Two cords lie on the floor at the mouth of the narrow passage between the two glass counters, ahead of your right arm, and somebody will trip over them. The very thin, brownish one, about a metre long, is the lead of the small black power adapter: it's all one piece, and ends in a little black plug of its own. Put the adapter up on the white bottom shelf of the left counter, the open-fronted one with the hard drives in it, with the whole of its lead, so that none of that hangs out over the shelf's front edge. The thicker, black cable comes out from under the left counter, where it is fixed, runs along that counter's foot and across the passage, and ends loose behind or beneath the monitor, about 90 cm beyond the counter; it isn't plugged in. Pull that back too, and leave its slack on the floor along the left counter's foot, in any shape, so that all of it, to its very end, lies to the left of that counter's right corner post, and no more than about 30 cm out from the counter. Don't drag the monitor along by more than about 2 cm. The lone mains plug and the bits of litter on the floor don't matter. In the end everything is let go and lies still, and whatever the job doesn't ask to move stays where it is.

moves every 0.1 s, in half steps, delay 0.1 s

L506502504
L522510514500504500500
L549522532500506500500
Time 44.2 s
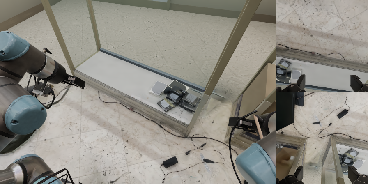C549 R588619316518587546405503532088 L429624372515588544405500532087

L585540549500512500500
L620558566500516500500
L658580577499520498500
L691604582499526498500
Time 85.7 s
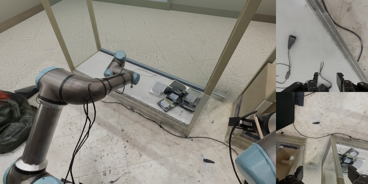C549 R588619316518587546405503532088 L454719485484593533408498462040

L313406467491522492500
L284390450492526490500
L264378429496530489500
L307400437497524491500
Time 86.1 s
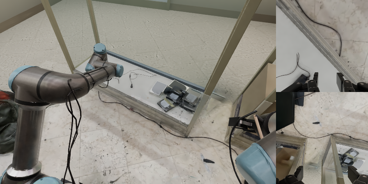C549 R588619316518587546405503532088 L429707481491595531404500472040

L285386416501528489500
L270376391502532489500
L316398409503526490500
L299386383507530489500
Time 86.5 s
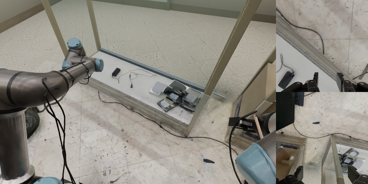C549 R588619316518587546405503532088 L402694472499595530402504483040

L295378359511532490500
L337402383510526492500
L329394360514528493500
L331390340517530494500
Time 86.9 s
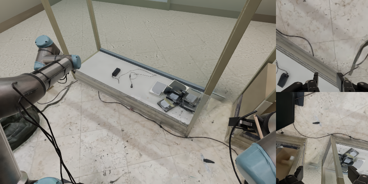C549 R588619316518587546405503532088 L379681457507594533400509496040

L367412370516524497500
L366404350518526498500
L370402337523528499500
L372396318526530502500
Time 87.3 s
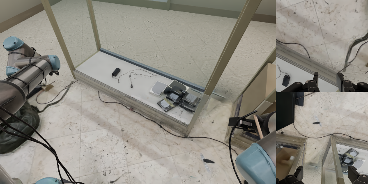C549 R588619316518587546405503532088 L361670441512592538401510507040

L379396309528532503500
L394402310529530505500
L413412323530528507500
L430424340528524507500
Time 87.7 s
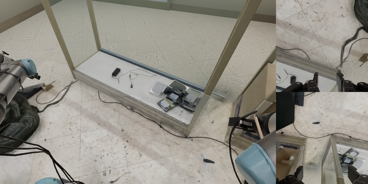C549 R588619316518587546405503532088 L346658419517587546403508521040

L447436364524520509500
L462448390520514508500
L475462422515510506500
L487476450510506503500
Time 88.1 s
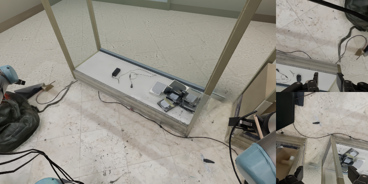C549 R588619316518587546405503532088 L338650402519582554405503530040

L494486470505504502500
L499492484
L499494492
L501496496
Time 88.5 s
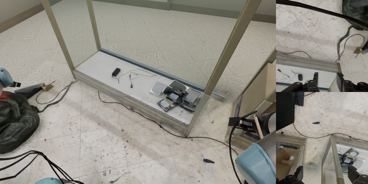C549 R588619316518587546405503532088 L337648397519581555405500532040

L501496497
hold
hold
hold
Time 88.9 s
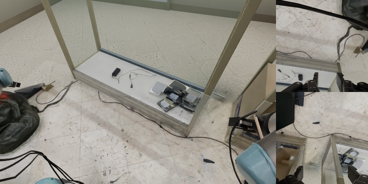C549 R588619316518587546405503532088 L337648397519581556405500532040

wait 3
R503502501
R511504507499504503500
R526510514500510506500
R545520525498516511500
R562528538498524518500
R580540549497530522500
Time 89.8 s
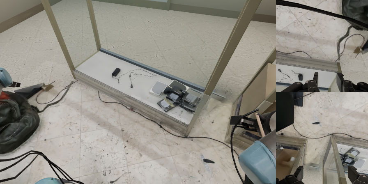C549 R591620318517588545406501535088 L337648397519581556405500532040

R595556562496536525500
R608572575495542529500
R619590586494548532500
R626610596492554532500
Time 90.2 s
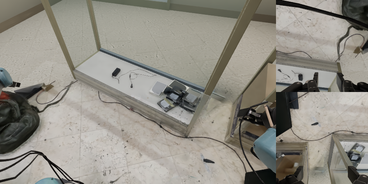C549 R601626325514590541413492548088 L337647397519581556405500532040

R629630604491558535500
R630652612490562533500
R625676618488566534500
R620698621486570532500
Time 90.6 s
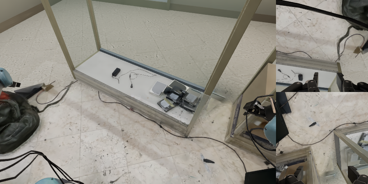C549 R617641337510593535428482568088 L337648397519581556405500532040

R588658595489554525500
R579674595487556524500
R571694596487558524500
R567724602485564524500
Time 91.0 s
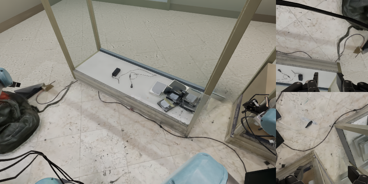C549 R629662350507596528450479584088 L337648397519581556405500532040

R551684580488550519500
R542702579487554517500
R532718576484556516500
R524746576482560517500
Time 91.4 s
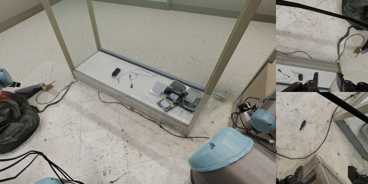C549 R636686360504598521474481594088 L337648397519581556405500532040

R516698560486548513500
R506710555485550512500
R497716547484550510500
R488734544484552508500
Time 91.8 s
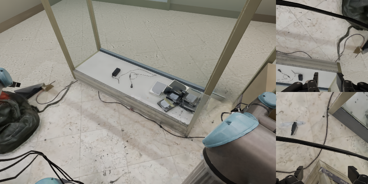C549 R638712368501599514496486599088 L337648397519581556405500532040

R480742539484554508500
R472736531483552506500
R469720521485548505500
R466696512486542503500
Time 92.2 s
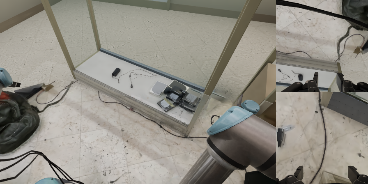C549 R636740373500600507519493598088 L337648397519581556405500532040

R468668507488536502500
R471634502490528501500
R479598501494520500500
R485562501496512501500
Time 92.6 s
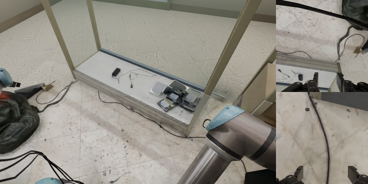C549 R633761374500600501534499594088 L337648397519581556405500532040

R492536501498508501500
R496520499
R498510501
R500506500
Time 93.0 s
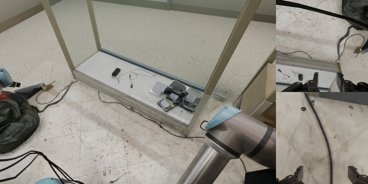C549 R631767374500600500538500593088 L337648397519581556405500532040

hold
hold
hold
hold
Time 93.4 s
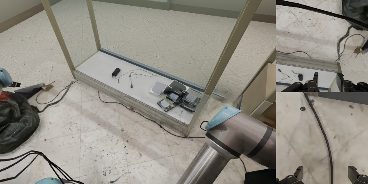C549 R631767374500600500538500592088 L337648397519581556405500532040

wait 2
R510502503500496500460
R520506504500494500460
R523508505500494500460
R529512505
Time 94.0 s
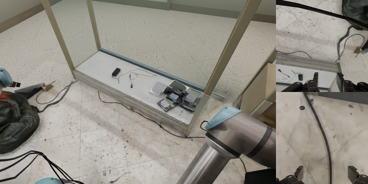C549 R632768375500600500537500593080 L337648397519581556405500532040

R529514505500498500460
R529514505500498500460
R525512504500500500470
R520514504500500500470
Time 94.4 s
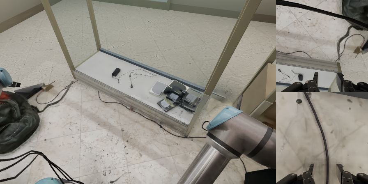C549 R636769376500600500536500593040 L337648397519581556405500532040

R518514502500500500484
R513512502
R509514501
R506514500
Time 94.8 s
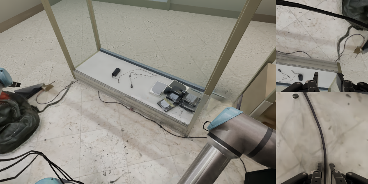C549 R638771376500600500536500593018 L337648397519581556405500532040

R504514499
R504512499
R502508499
R502506499
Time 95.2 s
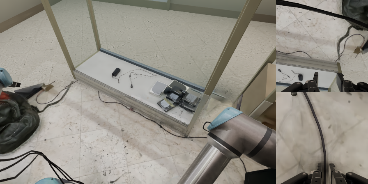C549 R638772376500600500536500593018 L337648397519581556405500532040

R502504499500500500491
R501502497500500500491
R501502497500500500491
hold
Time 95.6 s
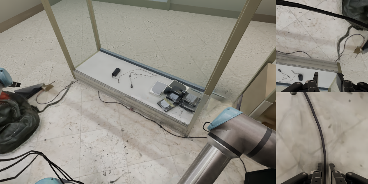C549 R638773376500600500536500593013 L337648397519581556405500532040

hold
hold
R497502499498500501492
R498502501500500500492
R498500501500500500492
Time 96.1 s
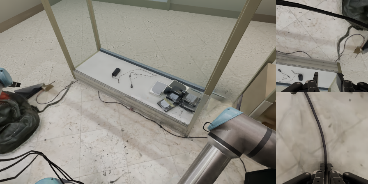C549 R639773376500600500536500593008 L337648397519581556405500532040

hold
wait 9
R499490496
R497482492
R495472491
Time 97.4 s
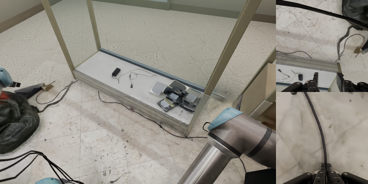C549 R638773376500600500536500593005 L337648397519581556405500532040

R494468487
R494474489
R497482492
R499488496
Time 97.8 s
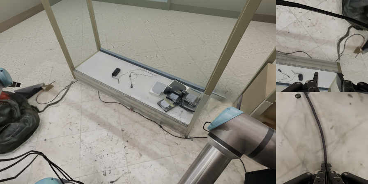C549 R637770375500600501536500593005 L337648397519581556405500532040

R501494497
R501496497
hold
hold
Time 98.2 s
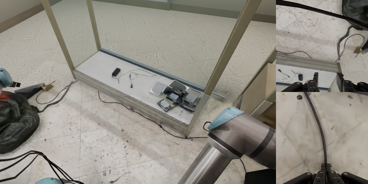C549 R637769374500600501536500593005 L337648397519581556405500532040

hold
R497494499
R491474499500504500496
R482444496503508501496
R467408490504516501496
R451372485508522499496
R432340475511528501496
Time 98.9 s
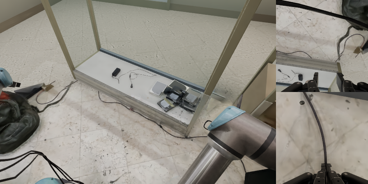C549 R636763373500600501539499592005 L337648397519581556405500532040

R411314463513534500496
R391296449515538501496
R371286432516542503496
R394336444513534502496
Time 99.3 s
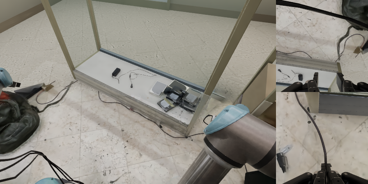C549 R626741369500600506551494586005 L337648397519581556405500532040

R378338430514536504496
R363342416515538506496
R339338395517544507496
R369376414515536506496
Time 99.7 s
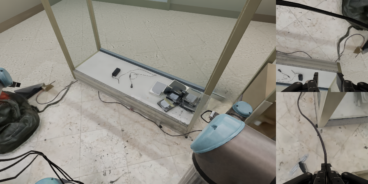C549 R611720361500599512564490576005 L337648397519581556405500532040

R355384400515538507496
R346400390515540507496
R330408375516542509496
R318424364518546511496
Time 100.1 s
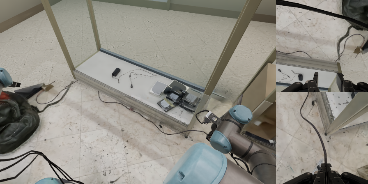C549 R594704349500598519576487564005 L337648397519581556405500532040

R316446360517546513496
R324468364517544513496
R336490373517542513496
R353508386515538514496
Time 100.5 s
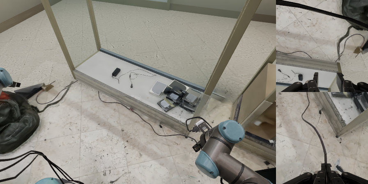C549 R572696332500597526587487548005 L337648397519581556405500532040

R373520400513532513496
R395526416512528511496
R416526436510522509496
R442522454506516506496
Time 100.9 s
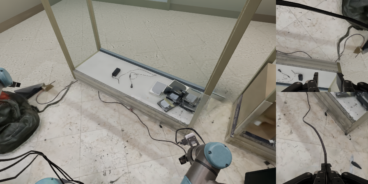C549 R556697319500595532593489534005 L337648397519581556405500532040

R462516471504510505496
R478510484501506504496
R489506491
R494504496
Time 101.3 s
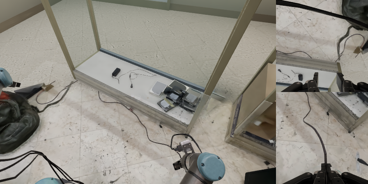C549 R551699315499594534595490529005 L337648397519581556405500532040

R497502499
hold
hold
hold
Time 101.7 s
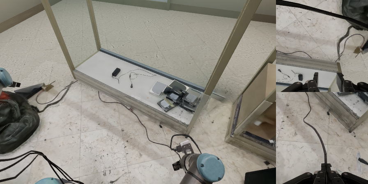C549 R550699315499594534596491528005 L337648397519581556405500532040

R501498502
R504492507499502498496
R510480518501504496496
R519464530502508493496
R526448544503512490496
R532432561505518490496
R537418576507522489496
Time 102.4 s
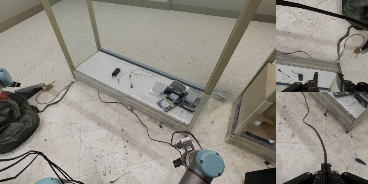C549 R552696318502594534596489525005 L337648397519581556405500532040

R539404594511526488496
R537392614514530487496
R533380632518532485496
R526370650523536486496
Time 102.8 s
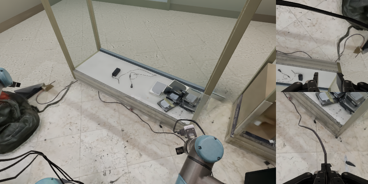C549 R556685328510592537598484514005 L337648397519581556405500532040

R516360668528538488496
R500352684535542490496
R482346701540544495496
R461342712546544497496
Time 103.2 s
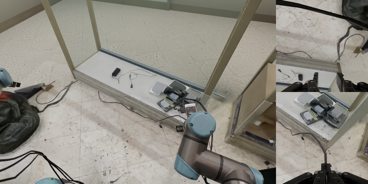C549 R559669348521587544598478497005 L337648397519581556405500532040

R464378665538534500496
R444378669541534503496
R423374675547534507496
R396364690555538513496
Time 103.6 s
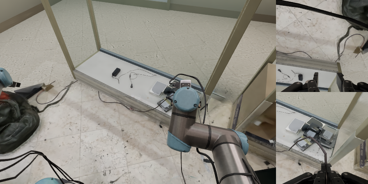C549 R554653370530579554595480477005 L337648397519581556405500532040

R410390651546530512496
R386388655550532517496
R363388655555532523496
R332380664564532531496
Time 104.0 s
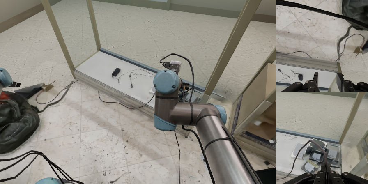C549 R543639390534568564592491461005 L337648397519581556405500532040

R360404627551526527496
R339406621555526532496
R319408613557524537496
R290406608564526544496
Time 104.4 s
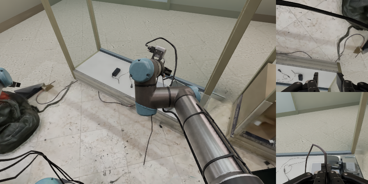C549 R525626408536556575586512450005 L337648397519581556405500532040

R329426582551520537496
R313430571552518541496
R301436556552516548496
R281438546557516554496
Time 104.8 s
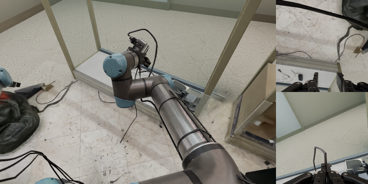C549 R502617419535544583577538448005 L337648397519581556405500532040

R268442531559516560496
R264448516558514563496
R272458500554512564496
R285466485549510561496
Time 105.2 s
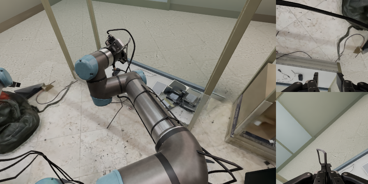C549 R475610424531531590561566456005 L337648397519581556405500532040

R303474475544508559496
R324482468540506554496
R348488465533504548496
R374492465529502541496
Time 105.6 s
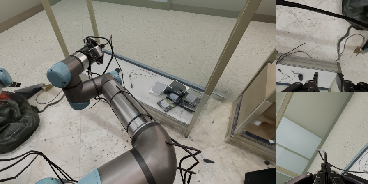C549 R451607422528521594541586469004 L337648397519581556405500532040

R400494469522502533496
R428496476516502522496
R454496484509500514496
R475498489505500509496
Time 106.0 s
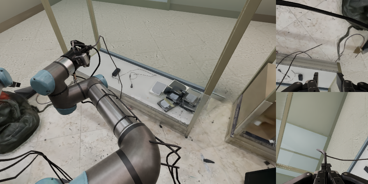C549 R438606418527515595528593477004 L337648397519581556405500532040

R488498496
R495498498
hold
hold
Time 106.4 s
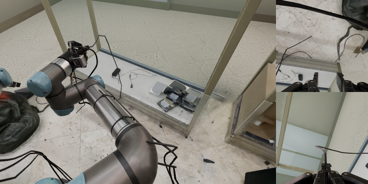C549 R436606418526515595525594478004 L337648397519581556405500532040

hold
hold
hold
hold
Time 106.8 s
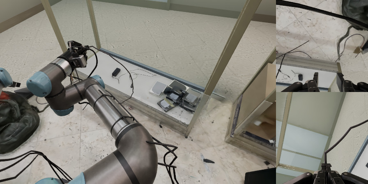C549 R436606417526515595525595479004 L337648397519581556405500532040

hold
hold
hold
hold
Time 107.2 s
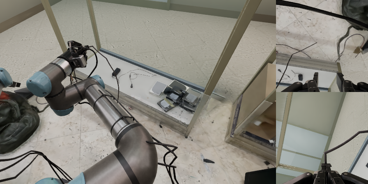C549 R436606417526515595525595479004 L337648397519581556405500532040

hold
hold
hold
hold
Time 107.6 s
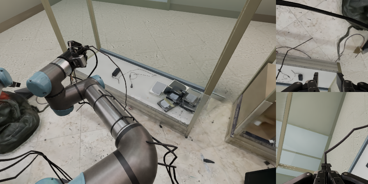C549 R436606417526515595525595479004 L337648397519581556405500532040

hold
hold
hold
hold
